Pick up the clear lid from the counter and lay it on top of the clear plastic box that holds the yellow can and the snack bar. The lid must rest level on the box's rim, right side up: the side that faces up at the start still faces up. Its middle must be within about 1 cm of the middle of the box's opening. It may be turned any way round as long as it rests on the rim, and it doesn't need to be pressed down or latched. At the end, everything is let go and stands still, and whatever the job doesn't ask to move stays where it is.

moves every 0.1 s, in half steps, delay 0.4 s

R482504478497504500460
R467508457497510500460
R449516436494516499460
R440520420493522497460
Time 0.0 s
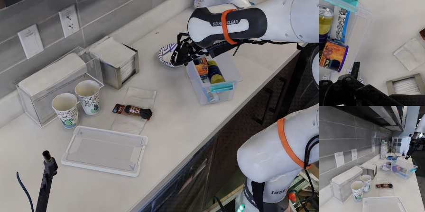C547 R528692481483597520418498442088e588593366

R441518414492524499461
R443520413492528499470
R447520412490532500481
R448522414490532500490
R451526415490534500500
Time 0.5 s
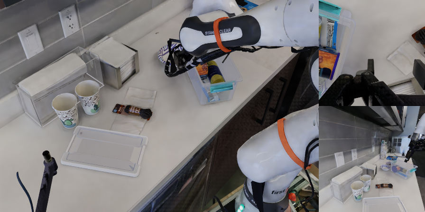C547 R521695474487597518414498448050e587593365

R451528415489536498500
R456528421489534498500
R454534422486536498500
R454540425486536498500
R455540431486534498500
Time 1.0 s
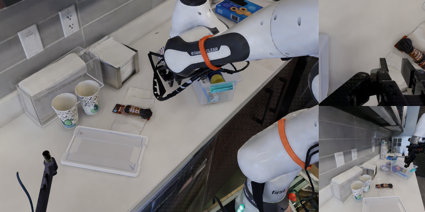C547 R509700461491598516406497465025e584593363

R453546431486534498500
R451550432486534498500
R449552433488534497500
R446556435488534497500
R441558439489532498500
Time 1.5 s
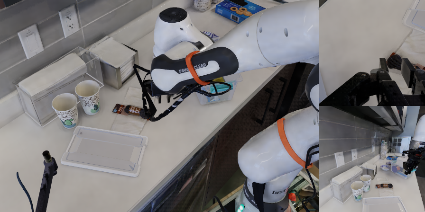C547 R501706448495599511401497485025e581593363

R438560441490530500500
R439566445491528501500
R442568450491524501500
R447564454491520501500
R454552464491516501500
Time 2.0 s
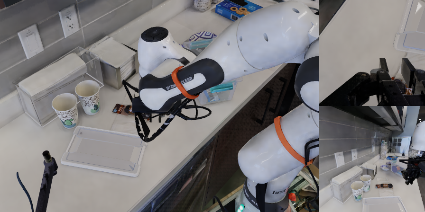C547 R494716435500600505400500505025e574592367

R460544472494512502500
R464536481497508502500
R470532485498506504500
R475526489
R478522494
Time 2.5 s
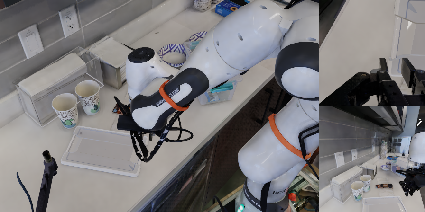C547 R487728426501600501401501517025e566591375

R481520494
R482518496
R483518497
R484516499
R486512500
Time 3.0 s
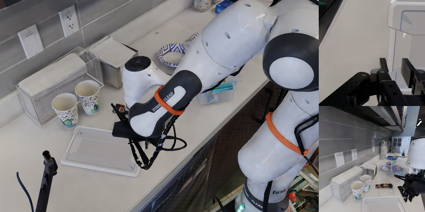C547 R484733423500600499402500519025e562591380

R487506502
R488502504
R488500504
R488498504
R489498505
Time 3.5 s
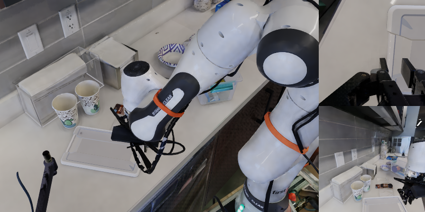C547 R484736422500600499402500519025e560592383

R491500504
R495500503
hold
hold
hold
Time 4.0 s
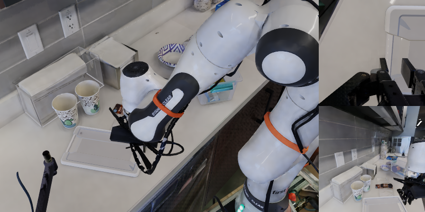C547 R482736422500600500402500519025e559592383

hold
hold
hold
hold
R502518503
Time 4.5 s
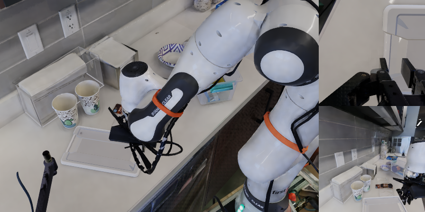C547 R482737423500600500402500520025e559592384

R505534507
R507538507
R508544504
R508542501
R506534501
R506530498
R504524499
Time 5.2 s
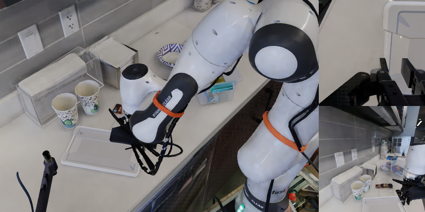C547 R482740424499600500402499519025e557592387

R506522501
R506520501
R505520504
R505518504
R505516504
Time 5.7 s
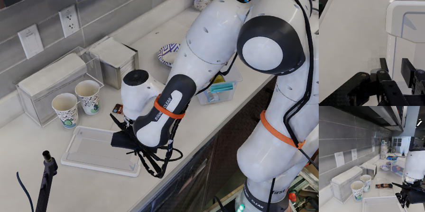C547 R482745424499600500402500519025e553594393

R505510504
R505506504
R505506504
R505506504
R505506504
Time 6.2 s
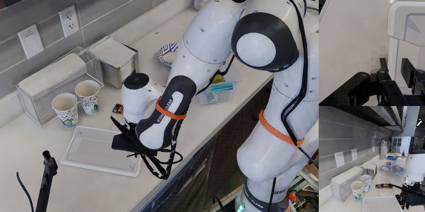C547 R482748423499600500402499519025e552595395

R504506502
R504506499
R505504497
R504504495
R504504495
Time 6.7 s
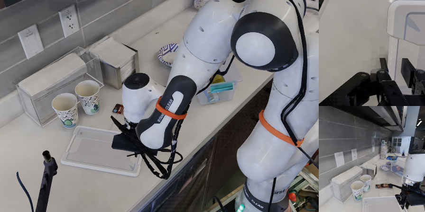C547 R482748424499600500402499520025e552595396

R504504495
R504504495
R504504495
R504504495499500498474
R504502495499500498474
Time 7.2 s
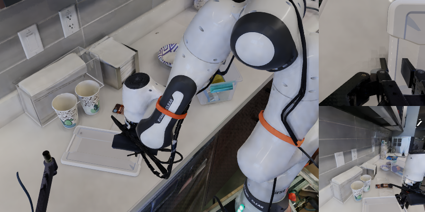C547 R482748424499600500402499520025e552595396

R504502495499500498477
R508500494499500498486
R508500494499500498490
R508500494499500498491
R508500494499500498491
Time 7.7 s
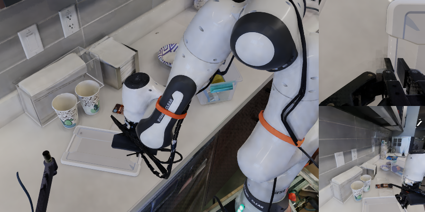C547 R482748425499600500402499520011e552595396

R508500494
R508500494
R508500494
R508500494
R508500494
R508500494
R508500494
R508500494
R517478490
R526456484
R542416487500494497491
R556378492502488496491
R561350513506476498490
R563334533508466501491
R550368528510470503490
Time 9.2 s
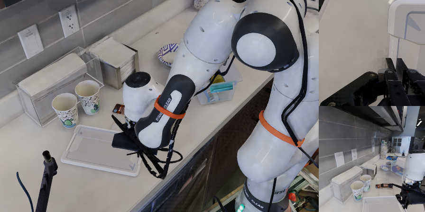C547 R483747424499600498402499521009e553594393

R549384541507466503491
R549398548504460502490
R551406564501452502490
R550408580501448502490
R543416587501446502490
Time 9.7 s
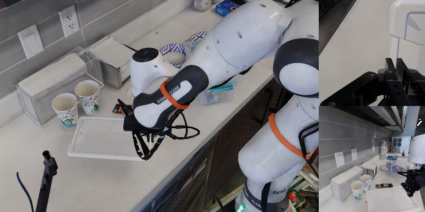C547 R492728427502600498400502508009e568591375

R537422589503446500490
R526438567502460499490
R525444569502458499490
R526448575503454498490
R527448586502448496490
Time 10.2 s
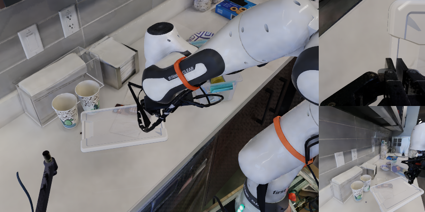C547 R501716439502600498402501481009e576591370

R532450596500448497490
R529454599500446497490
R528458601500446497490
R527462599499444496490
R527462599499444496490
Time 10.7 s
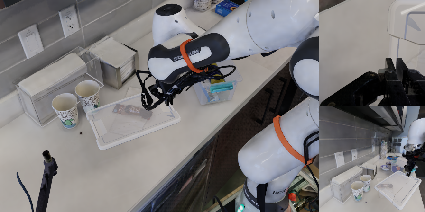C547 R507710451502600500410502456009e577591372

R527464599499444496490
R528464601499446496490
R528466601499446496490
R526468602500444497490
R527468603500444497490
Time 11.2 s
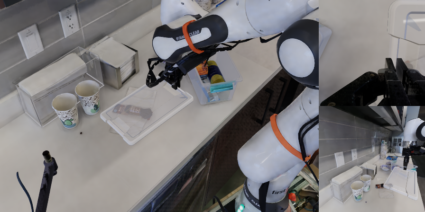C547 R513707468503600500428502430009e574590380

R529470605500444497490
R528470608500444497490
R529470609499446496490
R519472582500460497490
R519472582500460497490
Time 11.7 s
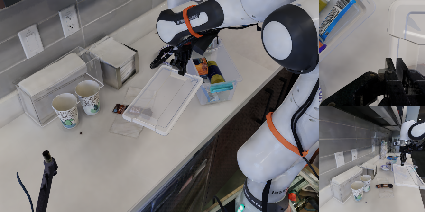C547 R518706484504600501454503411009e571591389

R520474586500458497490
R516470574500462497490
R522472585500462497490
R524474591500462497490
R523474587499464498490
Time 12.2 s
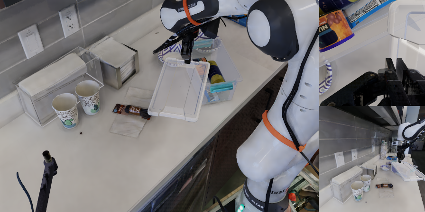C547 R524706499505600502479503402009e566593398

R525476593500464500490
R524478596500464500490
R521478598498464501490
R522480602498470501490
R519480599498476504490
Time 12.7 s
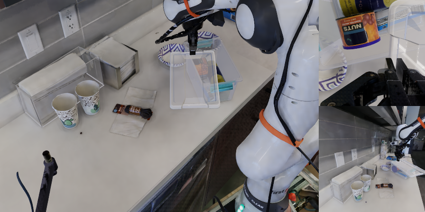C547 R529707512507600503500503400009e563595406

R515480593498480504490
R509480577499484506490
R502478565499488506490
R500474554499492506490
R498472546497494507490
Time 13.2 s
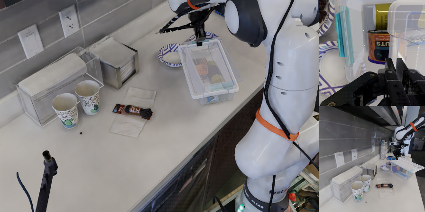C547 R536709528509600504517503401009e560600417

R496470540499496508490
R496470535500496507490
R495468531500496507490
R494468529500496507490
R495468528500496507490
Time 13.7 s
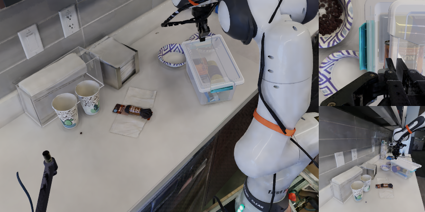C547 R540711537509599504521502402009e558605424

R494468526500496507490
R494468522500496507490
R490466517499496508490
R488466511499496508490
R487464509499496508490
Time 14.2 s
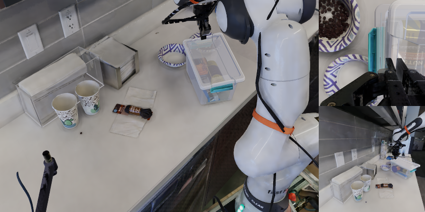C547 R541712541509599504521502402009e558607427

R487464509500496507490
R489464508500496507490
R490468507499496506490
R492478503
R494488499
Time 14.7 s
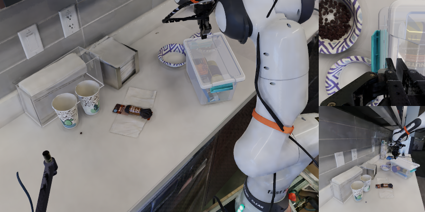C547 R541712542509600504521502402009e558608428

R497496495
R498500494
R499502496
R502502496
R502500496
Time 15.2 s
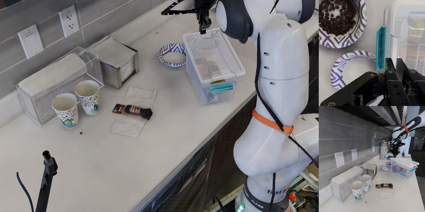C547 R540708544506600504523502403009e558608428

R502500496
R502500496
R502500496
R502500496
R502500496
R502500496
R500508497
R500516500
R498522501
R498528504
R497526510
R499526516
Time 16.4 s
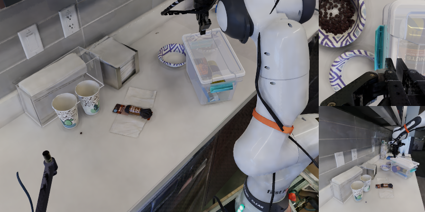C547 R540708543506600503523502403009e558608428

R501522526506502501490
R504520534506502501490
R504520534507500503490
R502522533505500504490
R496526532502500506490
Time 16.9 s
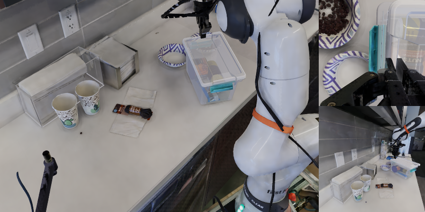C547 R541711541507600501523500403009e558608428

R494528529500500507490
R492526530500498507490
R492526530500498507490
R491526531500498507490
R491524531500500507490
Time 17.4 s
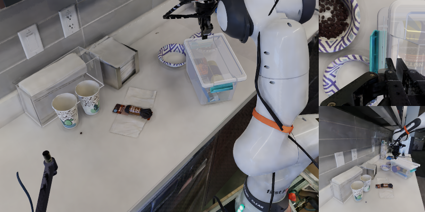C547 R542713542505600500522499402009e559608429

R492522530
R492516530
R494514529
R493514527
R493514527
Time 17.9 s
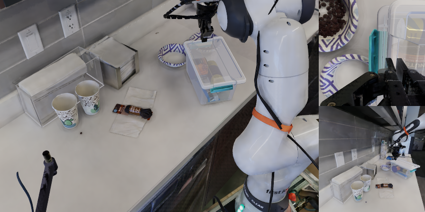C547 R542716542501600498522498402009e559610431

R493514527
R494514526
R495514521
R497514512
R499514506
R500506503
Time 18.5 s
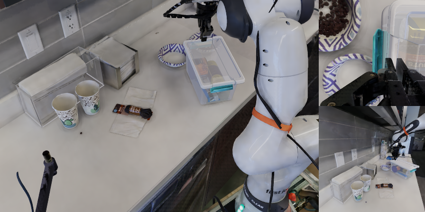C547 R541716543500600499522499402009e559611432

R500496503
R501494502
R501494502
R500494500
R500494500
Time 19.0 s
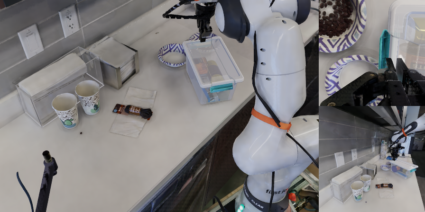C547 R541718545500600498522498402009e559613434

R500494500
R500494500
R500496500
R502496499
R500496497
R500496497
R500496497
R501496494
R501498494
R501500492497500500516
R503500490496500501516
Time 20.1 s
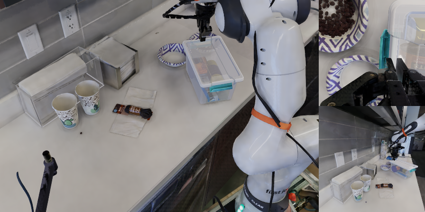C547 R541718546500600500522500402009e559613434

R503498490496500501516
R503494490496500501508
R500470490
R500448490
R500426490
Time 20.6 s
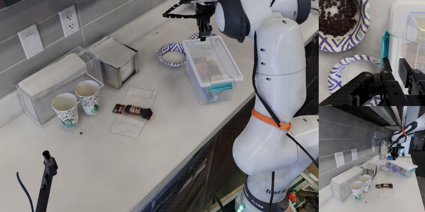C547 R541717547500600500522500402021e559612434

R500414493
R501430494
R502450496
R505476497
R506494498495500496500
